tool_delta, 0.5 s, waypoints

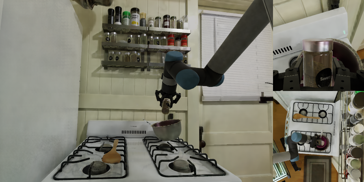R 168 8 798, 2 75 66, 98 13 -17, 40. Camera 229, 0 -8 100, 100 -2 0

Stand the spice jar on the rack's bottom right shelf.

R627434438522559485460
